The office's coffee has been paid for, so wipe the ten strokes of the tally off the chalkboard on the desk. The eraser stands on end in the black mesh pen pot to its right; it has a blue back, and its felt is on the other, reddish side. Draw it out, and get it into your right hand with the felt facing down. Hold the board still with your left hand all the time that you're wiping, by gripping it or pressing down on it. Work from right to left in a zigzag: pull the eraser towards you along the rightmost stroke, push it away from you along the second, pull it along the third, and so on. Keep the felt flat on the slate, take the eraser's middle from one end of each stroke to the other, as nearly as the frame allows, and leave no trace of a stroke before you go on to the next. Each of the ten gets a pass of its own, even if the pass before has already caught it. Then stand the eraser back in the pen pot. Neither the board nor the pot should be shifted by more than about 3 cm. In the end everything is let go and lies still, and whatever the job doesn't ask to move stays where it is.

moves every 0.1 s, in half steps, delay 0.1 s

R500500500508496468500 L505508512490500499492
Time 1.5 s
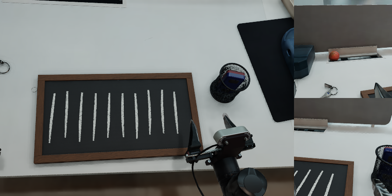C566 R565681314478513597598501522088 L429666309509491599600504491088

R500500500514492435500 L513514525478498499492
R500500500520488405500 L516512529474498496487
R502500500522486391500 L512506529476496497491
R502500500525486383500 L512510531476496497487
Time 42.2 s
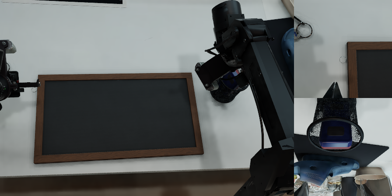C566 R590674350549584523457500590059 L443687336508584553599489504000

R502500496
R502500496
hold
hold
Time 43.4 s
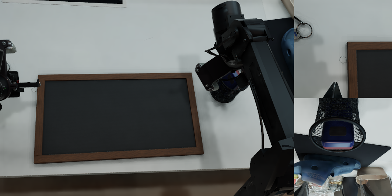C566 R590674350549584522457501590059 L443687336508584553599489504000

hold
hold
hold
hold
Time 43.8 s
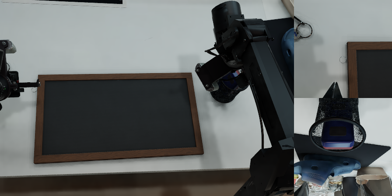C566 R590674350549584522457501590059 L443687336508584553599489504000

done
